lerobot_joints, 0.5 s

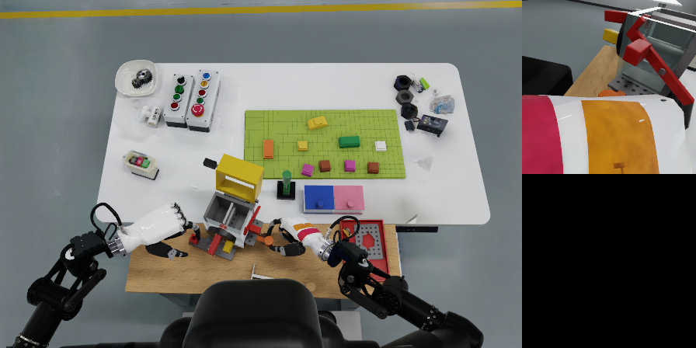R joints 17 -30 37 110 -90 1 -17, 312 -29 116, -22 92 -32, 96 27 11, 23, tips -71 112 181, -80 165 200, -69 120 145, -87 120 134, -108 124 127. L joints 5 54 -83 -112 104 -17 -36, 267 158 229, -38 -68 -62, 76 -62 21, 39, tips -1 137 172, 4 199 183, 17 144 132, 32 153 122, 53 161 116. Camera 19 -29 1207, 41 2 -91, 2 -100 -2
{"right_j1.pos": 17.0, "right_j2.pos": -30.5, "right_j3.pos": 37.4, "right_j4.pos": 110.0, "right_j5.pos": -89.5, "right_j6.pos": 1.0, "right_j7.pos": -17.3, "right_grip.pos": 24, "right_thumb_x.pos": -70.7, "right_thumb_y.pos": 112.0, "right_thumb_z.pos": 181.1, "right_index_x.pos": -79.8, "right_index_y.pos": 165.4, "right_index_z.pos": 200.1, "right_middle_x.pos": -69.2, "right_middle_y.pos": 119.9, "right_middle_z.pos": 144.6, "right_ring_x.pos": -87.2, "right_ring_y.pos": 119.6, "right_ring_z.pos": 134.3, "right_little_x.pos": -108.0, "right_little_y.pos": 124.3, "right_little_z.pos": 126.6, "left_j1.pos": 5.0, "left_j2.pos": 54.1, "left_j3.pos": -83.4, "left_j4.pos": -112.2, "left_j5.pos": 103.5, "left_j6.pos": -16.9, "left_j7.pos": -36.5, "left_grip.pos": 42, "left_thumb_x.pos": -0.9, "left_thumb_y.pos": 136.9, "left_thumb_z.pos": 171.9, "left_index_x.pos": 3.8, "left_index_y.pos": 199.2, "left_index_z.pos": 183.3, "left_middle_x.pos": 16.6, "left_middle_y.pos": 143.7, "left_middle_z.pos": 131.8, "left_ring_x.pos": 32.3, "left_ring_y.pos": 152.7, "left_ring_z.pos": 122.4, "left_little_x.pos": 53.1, "left_little_y.pos": 161.3, "left_little_z.pos": 116.1}

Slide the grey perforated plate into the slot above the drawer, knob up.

{"right_j1.pos": 20.0, "right_j2.pos": -25.4, "right_j3.pos": 36.3, "right_j4.pos": 107.7, "right_j5.pos": -90.1, "right_j6.pos": 1.5, "right_j7.pos": -20.6, "right_grip.pos": 9, "right_thumb_x.pos": -70.7, "right_thumb_y.pos": 112.0, "right_thumb_z.pos": 181.1, "right_index_x.pos": -79.8, "right_index_y.pos": 165.3, "right_index_z.pos": 200.1, "right_middle_x.pos": -69.2, "right_middle_y.pos": 119.9, "right_middle_z.pos": 144.6, "right_ring_x.pos": -87.2, "right_ring_y.pos": 119.6, "right_ring_z.pos": 134.3, "right_little_x.pos": -108.0, "right_little_y.pos": 124.3, "right_little_z.pos": 126.6, "left_j1.pos": -3.2, "left_j2.pos": 56.7, "left_j3.pos": -77.3, "left_j4.pos": -111.9, "left_j5.pos": 109.3, "left_j6.pos": -13.7, "left_j7.pos": -40.0, "left_grip.pos": 47, "left_thumb_x.pos": -0.9, "left_thumb_y.pos": 137.1, "left_thumb_z.pos": 171.9, "left_index_x.pos": 3.9, "left_index_y.pos": 198.6, "left_index_z.pos": 183.3, "left_middle_x.pos": 16.6, "left_middle_y.pos": 143.7, "left_middle_z.pos": 131.8, "left_ring_x.pos": 32.3, "left_ring_y.pos": 152.7, "left_ring_z.pos": 122.3, "left_little_x.pos": 53.1, "left_little_y.pos": 161.3, "left_little_z.pos": 116.1}
